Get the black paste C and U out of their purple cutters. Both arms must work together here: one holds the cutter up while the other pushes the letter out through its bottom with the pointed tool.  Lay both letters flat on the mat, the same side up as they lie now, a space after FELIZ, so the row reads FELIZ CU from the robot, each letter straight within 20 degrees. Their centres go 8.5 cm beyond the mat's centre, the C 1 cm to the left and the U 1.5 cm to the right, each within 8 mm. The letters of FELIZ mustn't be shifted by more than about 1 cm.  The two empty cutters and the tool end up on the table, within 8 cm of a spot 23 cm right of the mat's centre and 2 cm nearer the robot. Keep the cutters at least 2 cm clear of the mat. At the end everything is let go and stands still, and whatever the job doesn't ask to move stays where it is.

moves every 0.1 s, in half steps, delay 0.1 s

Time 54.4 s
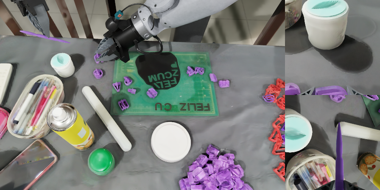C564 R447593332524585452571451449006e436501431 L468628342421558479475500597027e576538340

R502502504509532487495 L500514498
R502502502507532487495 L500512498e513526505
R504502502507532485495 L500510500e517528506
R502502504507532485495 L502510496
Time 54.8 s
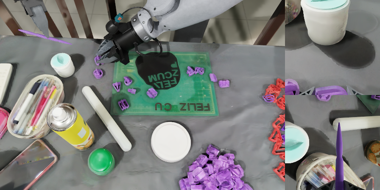C564 R447593332521585451550448431006e436501431 L468631342421557479475500597027e577541341

R502502504507532485495 L502510498
R502502504507532485495 L500506498500500500514
R504502504507532485495 L500502498500500500511
R504502504507532485495 L502502498500500500509e514516503
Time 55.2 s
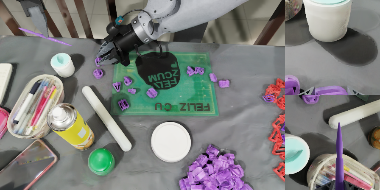C564 R447593332518585450526447419006e437501432 L468632342421557479474499597036e578544342

R504500502507530485495 Le516518504
R502496502505530486495 L502498498
R504494500505532486495 L500494498
R504488502504532484495 L500484500
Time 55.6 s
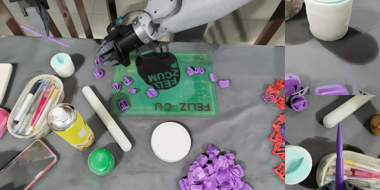C564 R446593332515585449500449414006e437501433 L468631342421557479474499597036e580545342

R504480500503532484495 L500474500
R500476500503532486495 L500470498e520500494
R504474500503532484495 L500470498e522502494
R504474500503532484495 L500472498
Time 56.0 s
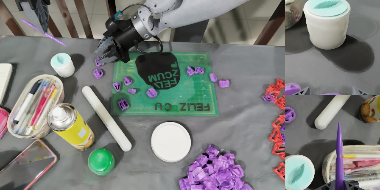C564 R447589332513584448473452416006e439501436 L468627342421558479474499597036e582543340

R502474500503532486495 L500472498
R502482500501518492495 L500482496
R504492500 L500492496
R504500500
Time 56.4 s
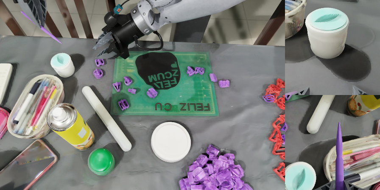C564 R446586332511584447458456421006e440502438 L468623342421557480474499597036e583542340

R504500500
R504500500
R504500500
hold
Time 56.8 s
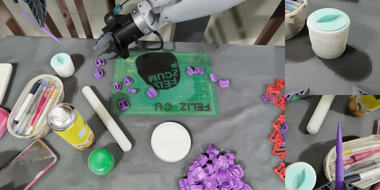C564 R447586332511584447458456421006e440502438 L468623342421558479474499597036e583542340

hold
L508500495e508498497
L529500483501500494500e525494492
L557498465503500488500e551486485
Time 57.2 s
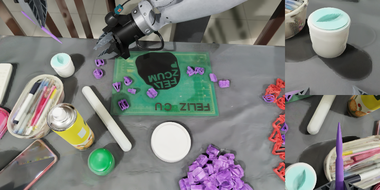C564 R447586332511584447458456421006e440502438 L471623341422559480475499597036e587541339

L579490446505498486500e575476481
L601482436505498486500e593468481
L614468433504496484500e607462488
L626454434506496483500e620456497
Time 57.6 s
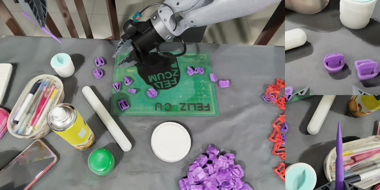C564 R447586332511584447458456421006e440502438 L490621331430569482474499597036e603536337

L629438440507496485500e625450508
L631428444503496486500e622448521
L624422454501496488500e615450531
L615422465501494490500e604454541
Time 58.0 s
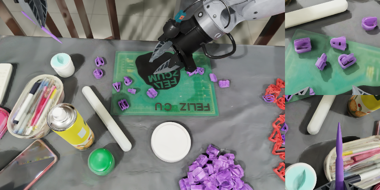C564 R447586332511584447458456421006e440502438 L516608321439577484472498596036e626527340

L602426476499494492500e591460546
L583436486499496494500e574468543
L564452492499498494500e553476535
L538470494e530486523
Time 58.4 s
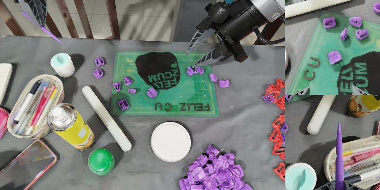C564 R447586332511584447458456421006e440502438 L534596318444581483470499595036e641521347

L514486497e513494509
L502496500
hold
hold
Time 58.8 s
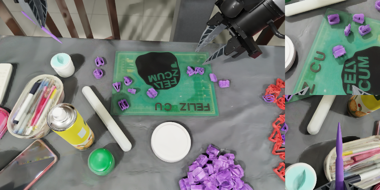C564 R447586332511584447458456421006e439501438 L536595318444581482469500595036e644519349

hold
R506502497500500498495e498498496
R521508492497500490495e495494488
R541516486496502480495e490490477
R557526483495508472495e487486465
R562534480495514466495e482486455
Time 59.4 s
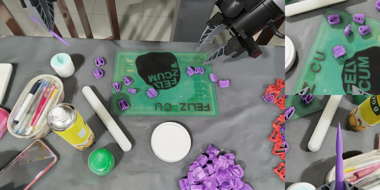C564 R455587328520579443450458424006e438500434 L536594318444581482469500595036e644519349

R563544486498520460495e481488448
R553552489502530460495e481492442
R534564495504542461495e480498440
R519574506509548463495e480506440
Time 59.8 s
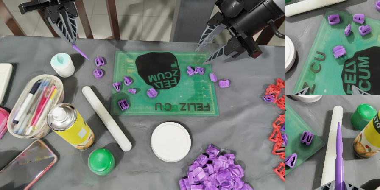C564 R465594323529570434424475440006e434499424 L536594318444581482469500595036e644519349

R498590524517554468495e483512441
R482598540522558478495e485518447
R471602559525556484495e488522455
R470596571525550490495e490522461
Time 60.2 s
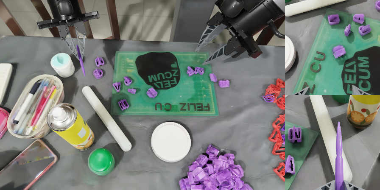C564 R462612329514573433403496476006e431502414 L536594318444581482469500595036e644519349

R467586573526544496495e493520469
R476566566520534498495e496518478
R484540544512520501495e497512488
R494520523506506501495e500504496
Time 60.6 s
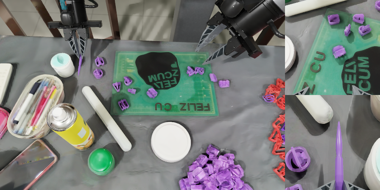C564 R457624341500581442400500500006e430505409 L536594318444581482469500595036e644519349

R497506506
R494502505
R494502503
R494502503
R494502503
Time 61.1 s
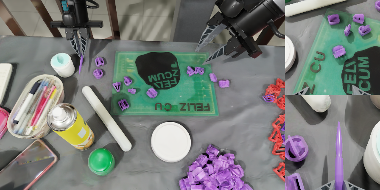C564 R457625341500582442400500500006e430505408 L536594318444581482470500595036e644519349

R496502502
hold
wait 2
R500508500
R500516500
